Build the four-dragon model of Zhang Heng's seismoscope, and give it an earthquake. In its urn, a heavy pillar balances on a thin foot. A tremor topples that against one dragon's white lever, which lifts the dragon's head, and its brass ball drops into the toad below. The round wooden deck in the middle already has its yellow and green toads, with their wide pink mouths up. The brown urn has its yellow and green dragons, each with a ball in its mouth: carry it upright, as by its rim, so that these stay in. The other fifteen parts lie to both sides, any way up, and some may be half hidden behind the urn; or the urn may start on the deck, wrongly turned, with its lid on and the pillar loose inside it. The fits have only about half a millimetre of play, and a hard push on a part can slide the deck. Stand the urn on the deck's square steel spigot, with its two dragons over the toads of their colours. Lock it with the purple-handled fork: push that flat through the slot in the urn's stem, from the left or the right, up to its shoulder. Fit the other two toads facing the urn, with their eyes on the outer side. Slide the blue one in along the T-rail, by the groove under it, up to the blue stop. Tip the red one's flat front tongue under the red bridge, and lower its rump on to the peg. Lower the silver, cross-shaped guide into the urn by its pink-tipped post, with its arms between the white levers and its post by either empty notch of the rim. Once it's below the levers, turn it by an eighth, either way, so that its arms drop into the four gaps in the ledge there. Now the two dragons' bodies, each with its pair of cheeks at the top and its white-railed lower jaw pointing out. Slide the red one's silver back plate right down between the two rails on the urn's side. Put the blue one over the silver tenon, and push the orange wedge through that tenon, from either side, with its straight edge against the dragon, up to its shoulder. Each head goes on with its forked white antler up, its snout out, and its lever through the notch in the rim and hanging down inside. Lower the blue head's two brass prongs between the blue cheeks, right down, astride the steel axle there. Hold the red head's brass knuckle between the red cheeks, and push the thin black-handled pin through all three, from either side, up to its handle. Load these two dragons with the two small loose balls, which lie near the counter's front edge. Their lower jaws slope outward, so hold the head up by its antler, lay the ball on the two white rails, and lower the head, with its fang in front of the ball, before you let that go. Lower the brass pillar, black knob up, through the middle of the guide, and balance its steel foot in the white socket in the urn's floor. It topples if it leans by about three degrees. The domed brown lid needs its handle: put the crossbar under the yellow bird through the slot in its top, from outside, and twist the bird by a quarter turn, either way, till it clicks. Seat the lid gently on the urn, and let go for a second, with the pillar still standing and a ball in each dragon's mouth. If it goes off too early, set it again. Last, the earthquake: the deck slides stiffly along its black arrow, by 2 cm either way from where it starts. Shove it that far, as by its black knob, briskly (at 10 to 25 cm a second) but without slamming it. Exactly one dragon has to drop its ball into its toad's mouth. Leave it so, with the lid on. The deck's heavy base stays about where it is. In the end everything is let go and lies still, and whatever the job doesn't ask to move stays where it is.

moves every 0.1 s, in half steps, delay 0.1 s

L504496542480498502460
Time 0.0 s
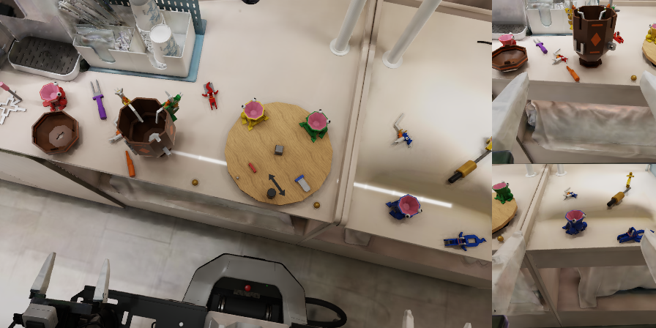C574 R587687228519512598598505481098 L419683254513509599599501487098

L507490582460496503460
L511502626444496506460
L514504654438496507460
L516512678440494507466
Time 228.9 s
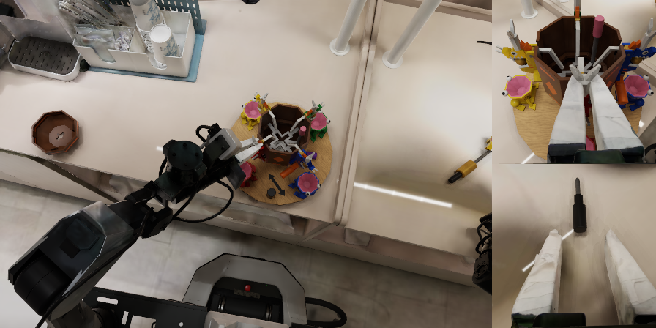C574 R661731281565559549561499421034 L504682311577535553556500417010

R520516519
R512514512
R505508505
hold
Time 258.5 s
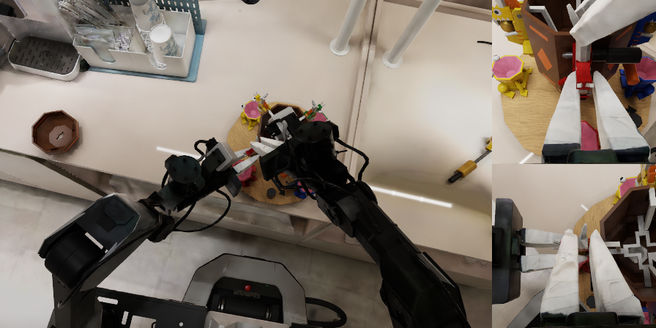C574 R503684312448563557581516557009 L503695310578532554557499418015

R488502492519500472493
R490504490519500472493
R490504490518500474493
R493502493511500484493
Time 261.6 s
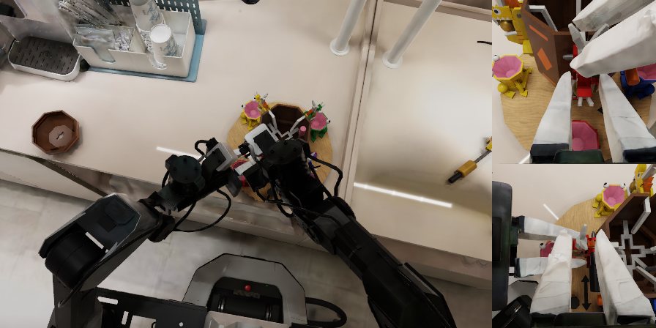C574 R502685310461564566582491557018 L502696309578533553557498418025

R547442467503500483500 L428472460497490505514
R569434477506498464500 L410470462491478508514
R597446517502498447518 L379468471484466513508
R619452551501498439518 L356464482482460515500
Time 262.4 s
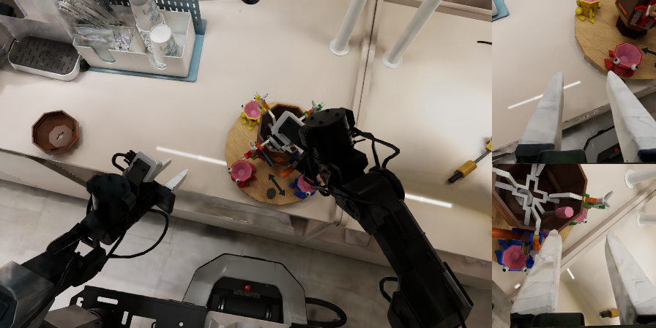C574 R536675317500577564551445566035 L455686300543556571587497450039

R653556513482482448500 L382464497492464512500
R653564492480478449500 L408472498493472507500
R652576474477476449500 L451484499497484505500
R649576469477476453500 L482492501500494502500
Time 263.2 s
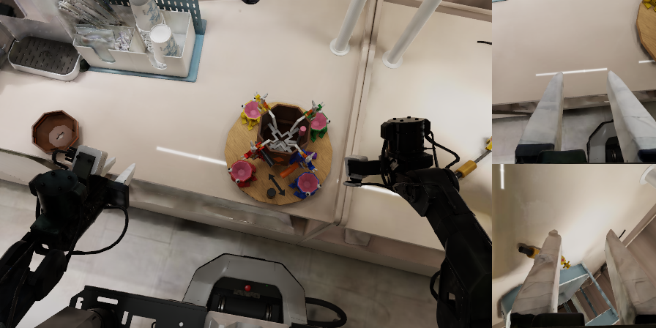C574 R587702311532581549476457587035 L436680300525562574595500469039

R643578449467472455500
R643578449468472457500
R631572452471478463500
R620566454473484466500
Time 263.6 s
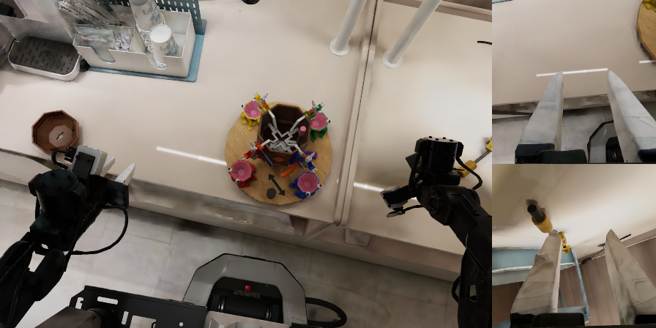C574 R611715304546578542445487583035 L436680300525562575595500469039

R586558472482492481500
R563550488491500494500
R538530495
R525514493
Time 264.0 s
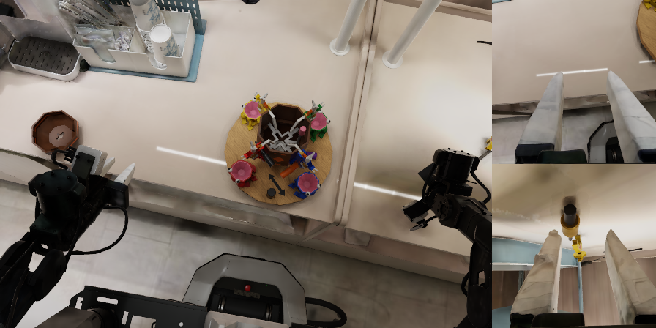C574 R621724302551577539440500580035 L436680300525562575595500469039

R517504493
R517500493
R517500493
R517502493
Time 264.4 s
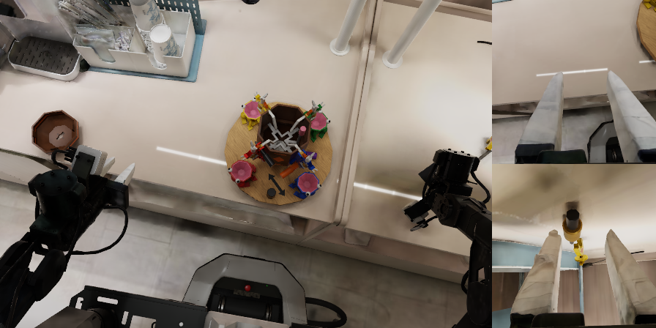C574 R622724302551577538440500580035 L436680300525562575595500469039

R513502494
R506500497
hold
hold
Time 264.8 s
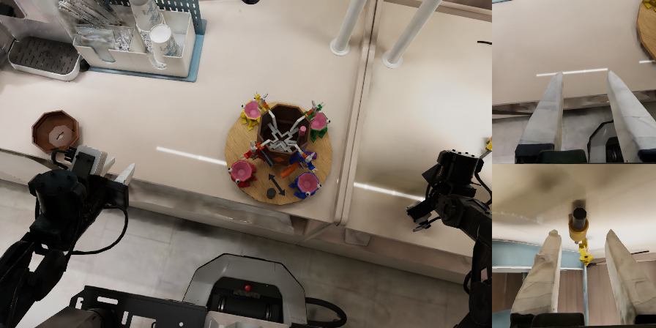C574 R623724301551577538441500581035 L436680300525562575595500469039

hold
R514516510502500498500
R526532520
R528540517
R521534512
R517522515
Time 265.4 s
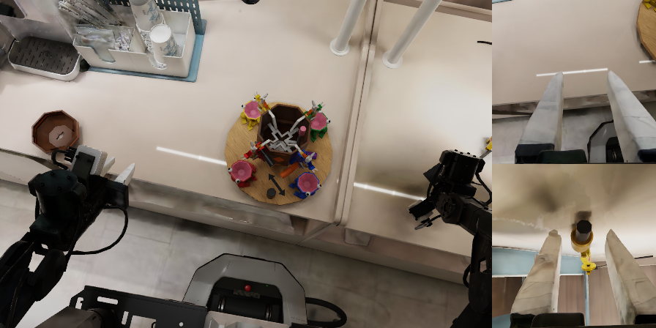C574 R627731303552577537441501581035 L436680300525562575595500469039

R517518515
R512512510
R505506505
R501500506
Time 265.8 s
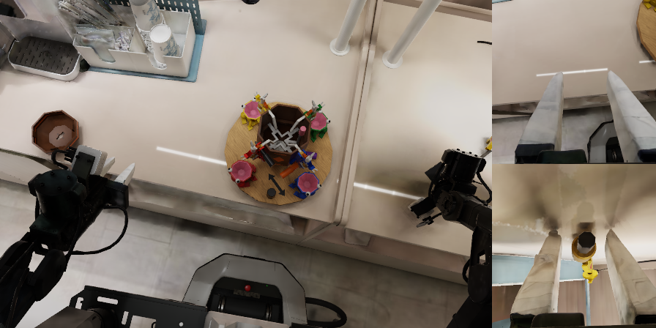C574 R630733305552577538441500581035 L436680300525562575595500469039

R499498506
R499500504
hold
hold
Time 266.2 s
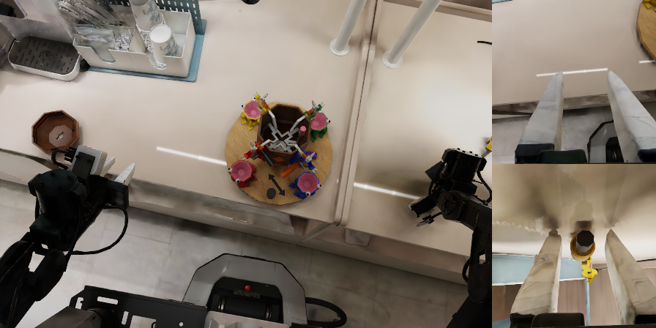C574 R630733305552576538441500581035 L436680300525562575595500469039

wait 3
R500498500500502500465
R498498500500500500465
R498500502500500500478
R498500500500500500487
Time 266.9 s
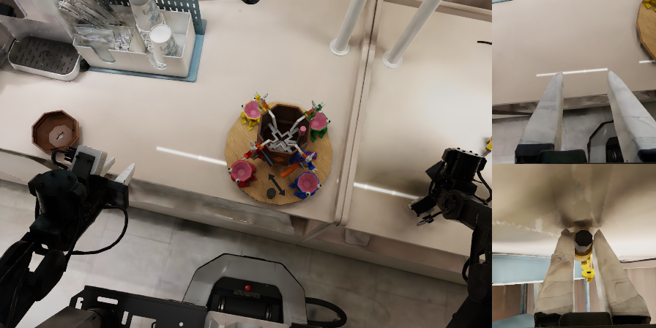C574 R630733305552576538441500581014 L436680300525562575595500469039

R498500500500500500487
R498500500500500500487
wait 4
R500484500 L534498508506520491531
R500468500 L568498516515540483531
R489458504503502506490 L594500525522554476518
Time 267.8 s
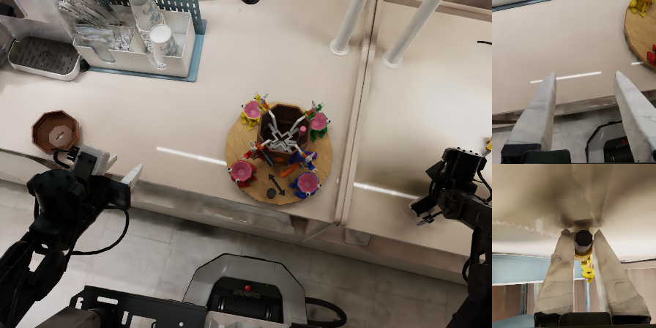C574 R629732304552578536441501581014 L443677301539554574589497455067

R478448514508506511490 L607508527522562474500
R443430523518520529490 L611506528523564471500
R405418527523532547490 L611506528525564471500
R377404527520534555490 L608510525524562473500
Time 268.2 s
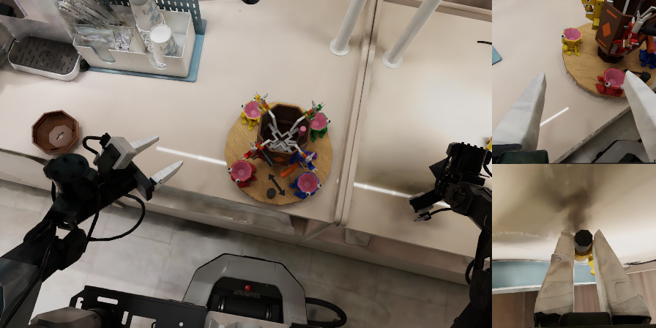C574 R620725304539586533458485590014 L465675306578529555559493419069

R372398523519536558490 L604512524522560474500
R374394523517538560490 L583508521518548478500
R374394525517538562490 L564510517516536485500
R376390531519538560490 L534506510507518493500
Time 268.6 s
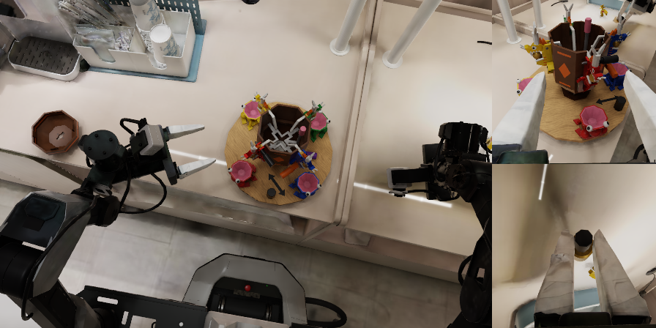C574 R596709306509594532500467595014 L482677310596511527527498404069

R374390533519536560490 L515502505504506497500
R374388533519534558490
R375386529518534556490
R380380524522534553490
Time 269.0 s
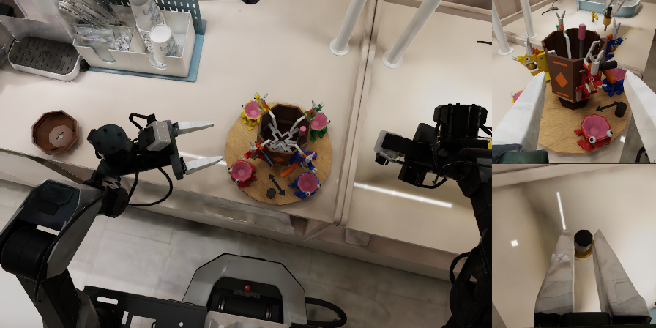C574 R573691312482589541543469585014 L483677311596510525525500403069

R381376518524534553490
R391366506531532549490
R399362492535530546490
R405360481539528538490
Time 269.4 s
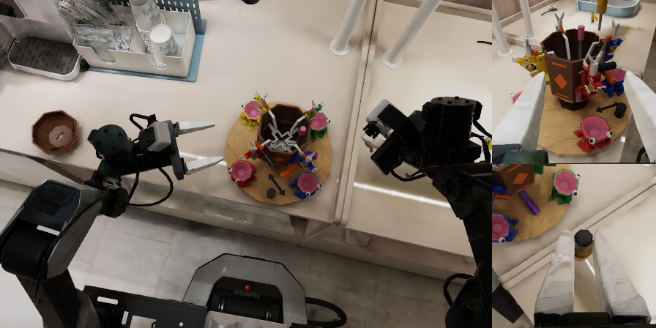C574 R554669314467572562574479564014 L484677311597509524524500403069

R407358478542526531490
R395366481539528525490
R386374486535530524490
R369430497525536524490
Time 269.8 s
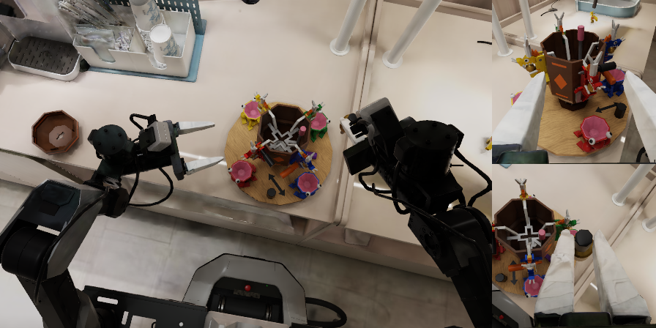C574 R538647312476550583591481537014 L484677311597509524524500403069

R365476506518544523490
R389532506509534517490
R418562505504520509490
R468548502503512506490
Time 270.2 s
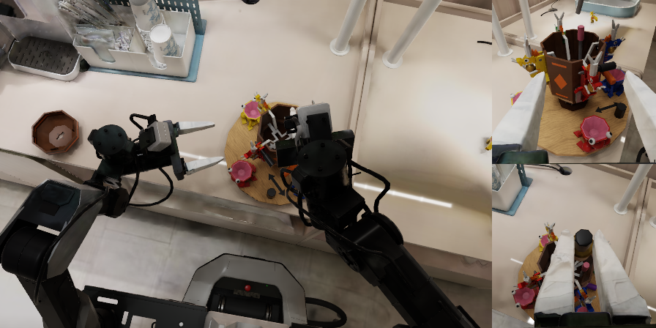C574 R519651314495543590599490510014 L484677311597509524524500403069

R492526499505504503490
R500502498505500503490
R499488496
R499476496507500505490
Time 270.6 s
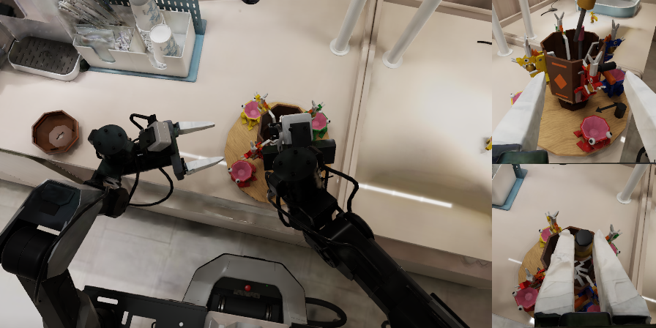C574 R518657315496543590599490509014 L484677311597509524524500403069

R499476496507500505490
R499478496
R500480498
R498482498
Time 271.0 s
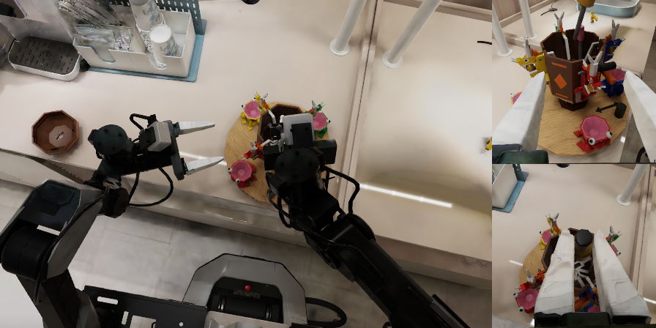C574 R518656315496542591599491508014 L484677311597509524524500403069

R498490498
R498496498
R496496499
R498498498
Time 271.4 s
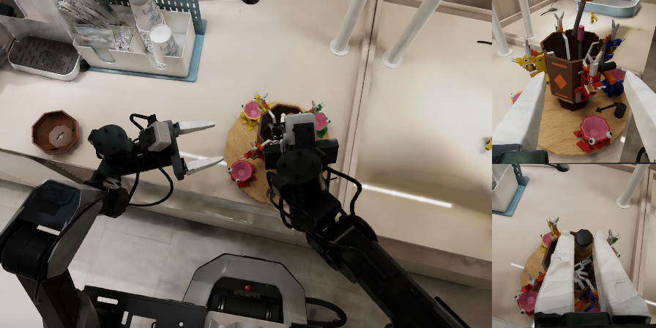C574 R518655315496541591599492508014 L484677311597509524524500403069

hold
hold
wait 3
R500522510487492498490
R500544522477482498490
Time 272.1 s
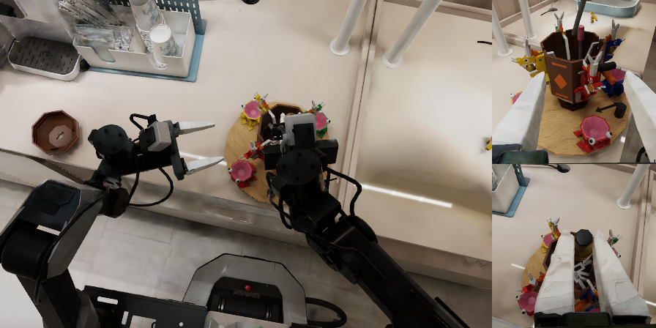C574 R517655314493543590599492511014 L484677311597509524524500403069

R508556533475482498490
R526558542477490496490
R528538533485498497490
R521528527488502500490
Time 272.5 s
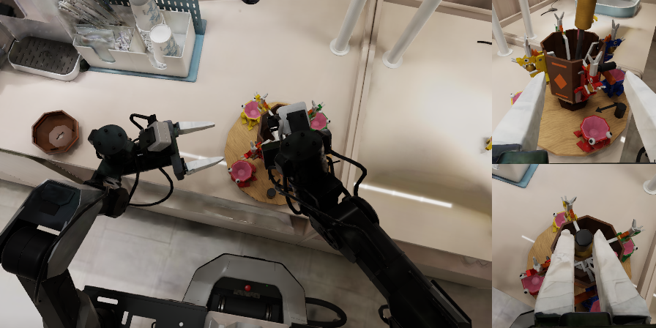C574 R515665317483556581597494525014 L484677311597509524524500403069

R520526523488504502490
R523530526491504504490
R524524522492506501490
R522520520494506501490
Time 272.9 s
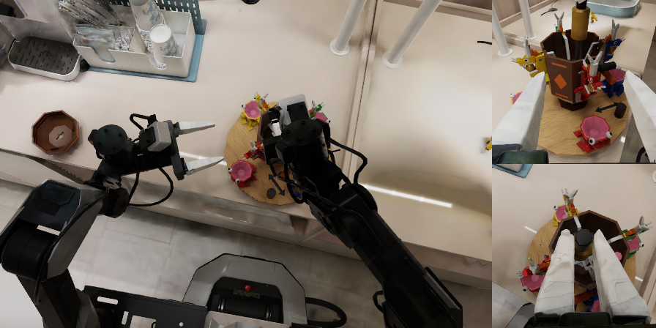C574 R515669319482561577597496526014 L484677311597509524524500403069

R520516519494504501490
R522518518494504501490
R524520520492506501490
R522520518492506501490
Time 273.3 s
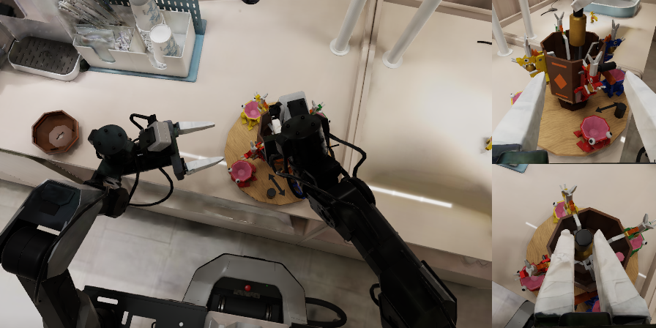C574 R515672320481563575597498526014 L484677311597509524524500403069

R522518518494504501490
R521514516
R523508514
R523504512
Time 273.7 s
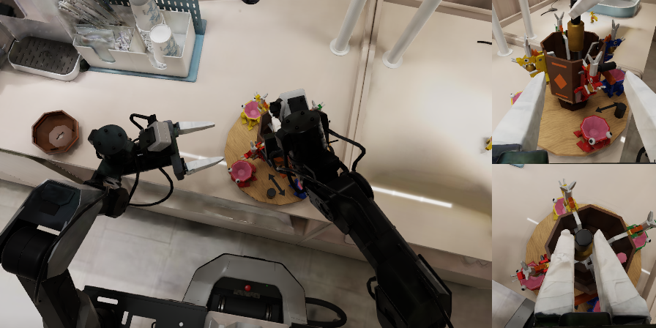C574 R515674321481565574597499526014 L484677311597509524524500403069

R521504512
R521504512
R521504512
R516504509
R507502505
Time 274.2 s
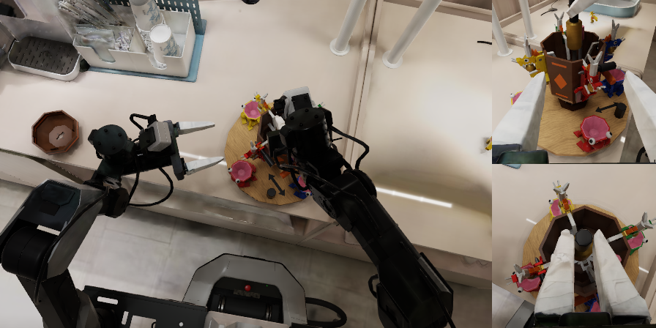C574 R518674323482565574597499524014 L484677311597509524524500403069

hold
hold
hold
R504494501
R506486501
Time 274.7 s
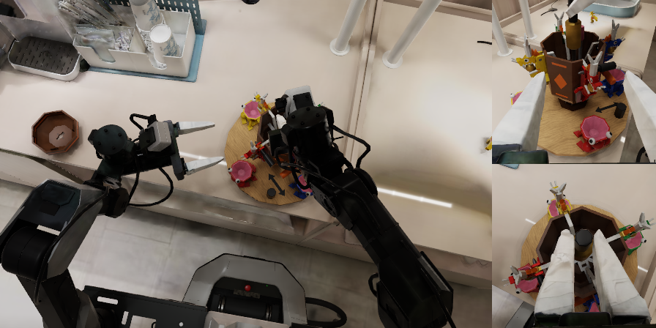C574 R518674323482565574597499524014 L484677311597509524524500403069

R506490501
R502498502
R500504500
R500506498
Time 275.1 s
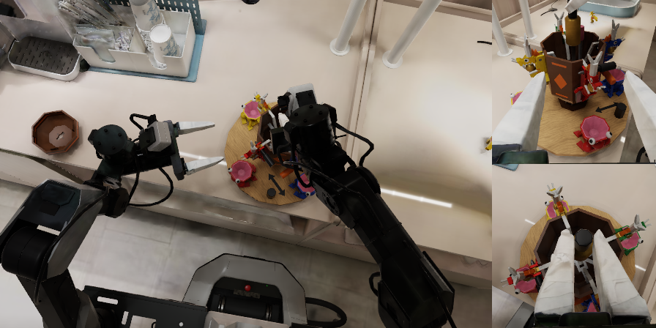C574 R519673323482565574597499524014 L484677311597509524524500403069

hold
hold
R500496498
R500496498
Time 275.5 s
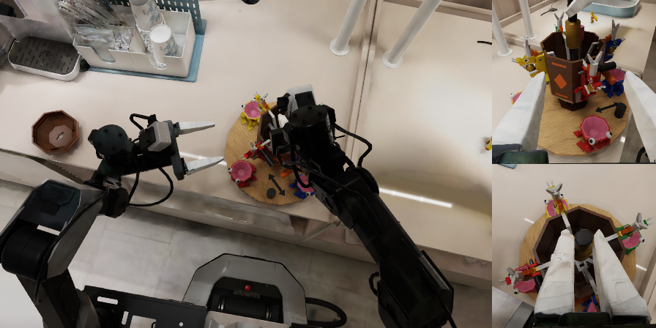C574 R519674323483565574597499524014 L484677311597509524524500403069

R500496498
hold
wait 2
R496494499502498500490
R491488496504498499490
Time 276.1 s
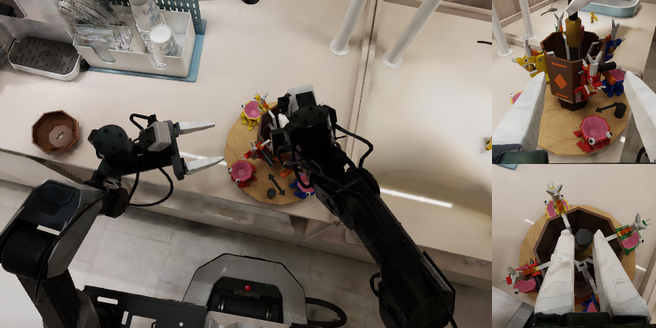C574 R519674323482565574597499524014 L484677311597509524524500403069

R491492498
R491500496
R493508495
R493510495
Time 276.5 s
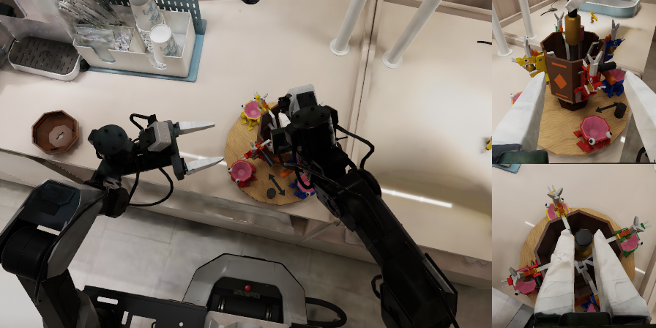C574 R519673323482564575597499524014 L484677311597509524524500403069

R493504497
R491500498
R491498498
R491498498
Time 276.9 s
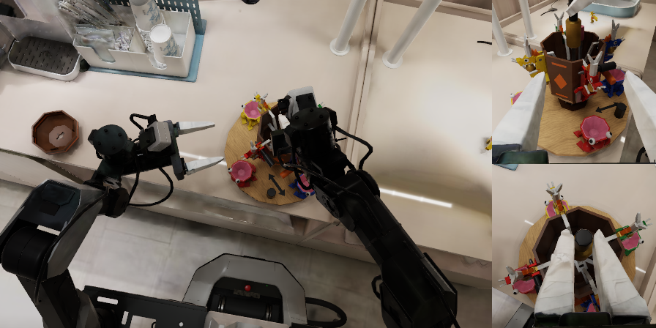C574 R519674323482564575597499524014 L484677311597509524524500403069

R493498497
R493498497
R496498499
R496500499
R496500499
R496500499
R496500499
R496500499
R496500499
R496500499
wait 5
R500506500
R500512498
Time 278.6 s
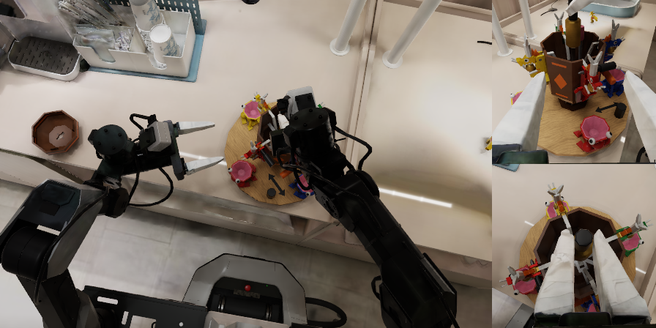C574 R518674323482564575597499524014 L484677311597509524524500403069

R500516498
R504518497
R504512501498500500490
R508512501
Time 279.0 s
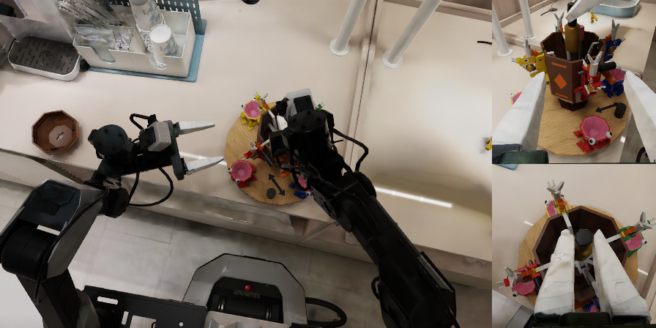C574 R518676323482564575597499524014 L484677311597509524524500403069

R508508501
R508508501
R509502502
R509500502
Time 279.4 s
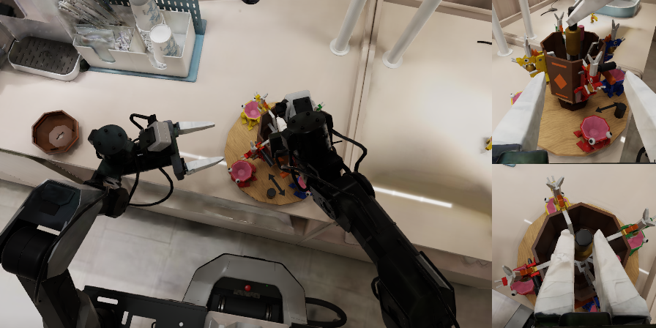C574 R518678323482564574597499524014 L484677311597509524524500403069

R509500502
R509500502
R509500502
R506500501
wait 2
R502516502
R502530502
R504540499
R504542499
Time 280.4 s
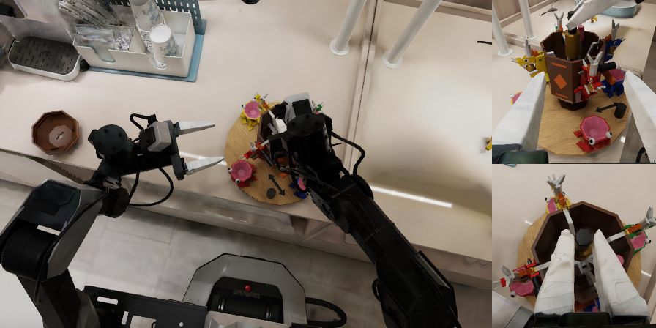C574 R518682323482564574597499525014 L484677311597509524524500403069

R504526501
R505518503
R505518503
R506520501
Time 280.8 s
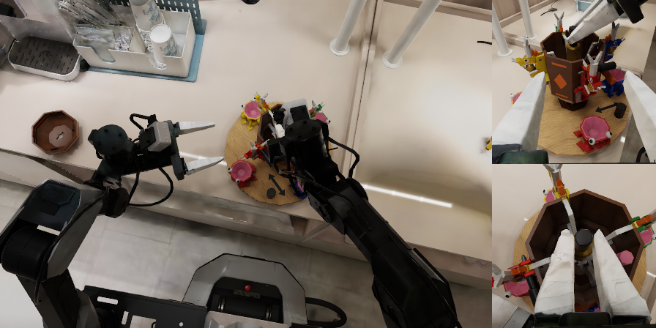C574 R518686323481564574597499525014 L484677311597509524524500403069

R507518503
R507518503
R507512503
R507516503
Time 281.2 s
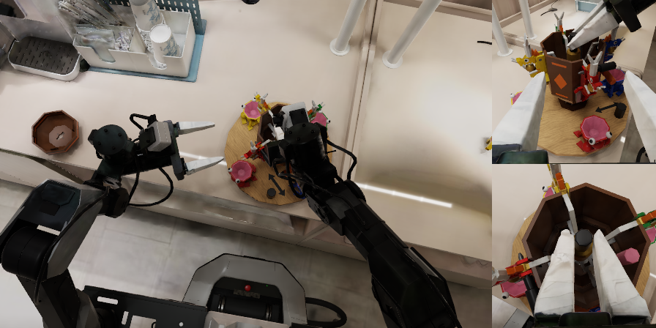C574 R518688323481564575597499525014 L484677311597509524524500403069

R507518503
R507516503
R506514501
R504512501
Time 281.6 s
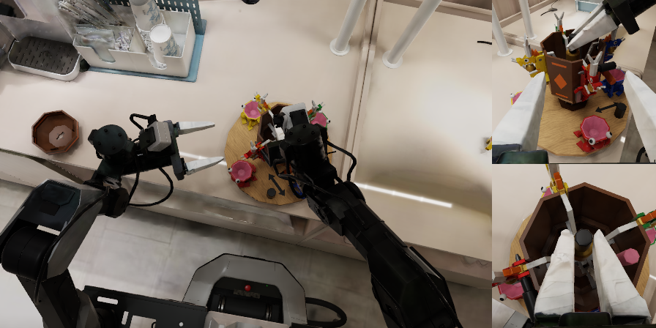C574 R518688323481563575597499525014 L484677311597509524524500403069

R504512501
R504512501
R504514501
R504512501
R504508501
R502506500
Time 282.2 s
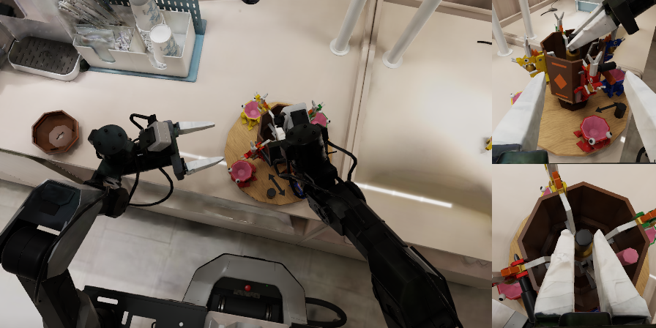C574 R518689323481563575597499525014 L484677311597509524524500403069

R502506500
R502504500
R502504500
R500504500
R502504500
R502504500
hold
R500504500
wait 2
R500502500498500498517
R500502500498500498517
R500504500500500498514
R498492502
R498488500
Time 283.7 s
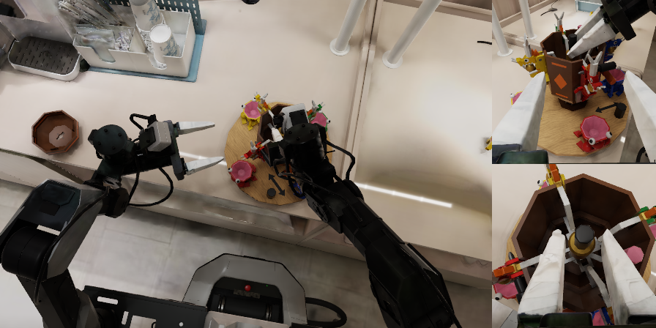C574 R518691323482565574597499525029 L484677311597509524524500403069

R500492498
R500492498
R500494498
hold
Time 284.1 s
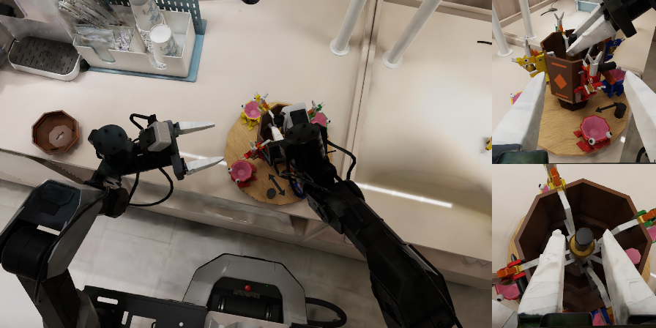C574 R518690323482564575597499525029 L484677311597509524524500403069

hold
hold
R499480484 L463510507483482505460
R500460467500498502500 L424520516467464508460
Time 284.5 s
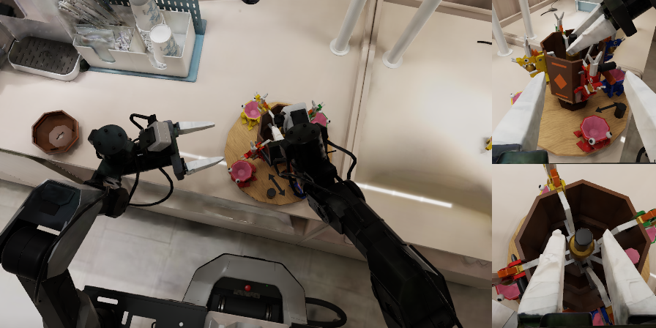C574 R519689323482565574597498524029 L483678311596511527527497404056

R501440459 L386526519455448510465
R501436459 L369530520452442513484
R496440458 L365534519448440514494
R492444459 L363534519447438512500
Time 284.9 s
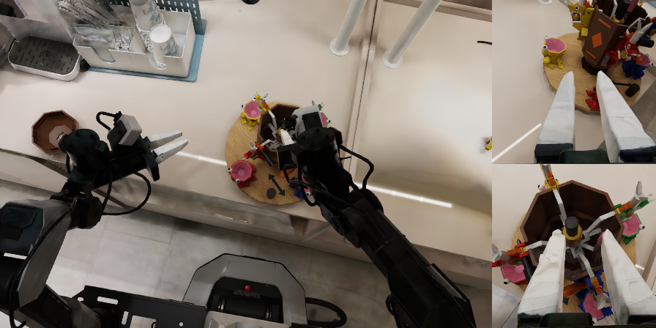C574 R523679316483565574597499523029 L459686315578533553562471427021

R529466482505506503500 L363534517449436511500
R568492506507514503500 L363532517449436511500
R612528514504522499500 L364532515449438511500
R646544520504530497500 L362534515449438511500
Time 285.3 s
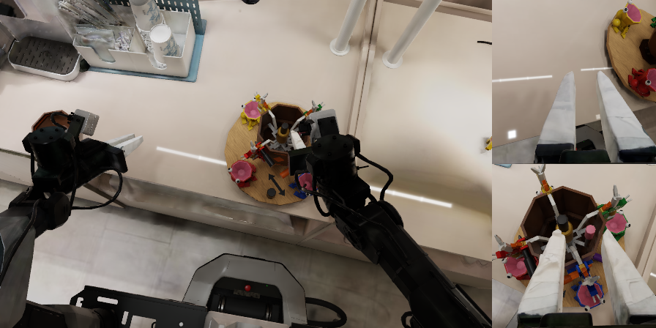C574 R532674315487560579599500517029 L432694318548561563587458475021

R649554515503530495500 L362534515451436511500
R643554513506528497500 L362536515451436511500
R642560509506528497500 L364540511449438511500
R643568504506528497500 L363540509449438511500
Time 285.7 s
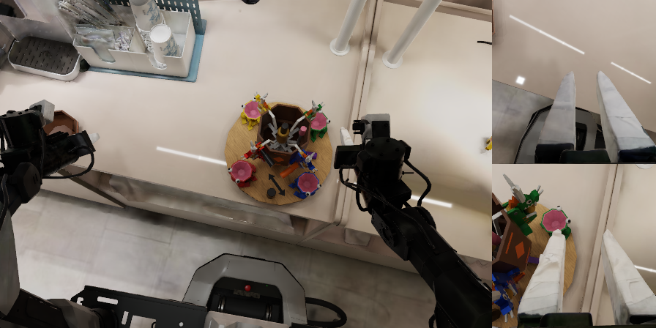C574 R560684319504557582600497498029 L406701319515584552590466529021

R643568502506528497500 L363542509449436511500
R642568500506528497500 L362542511451436511500
R640572501504528497500 L377540508459444510500
R640572501504526499500 L393538503465450508500
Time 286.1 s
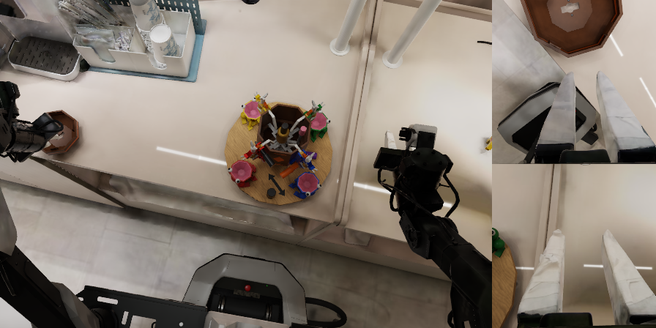C574 R587694320520551583598496479029 L380708320491597522569490572021

R640572499506526499500 L431540500477470506500
R642572496508528497500 L460544505489486504500
R640574497508526497500 L486528499494494501500
R638574497508526497500 L496508499
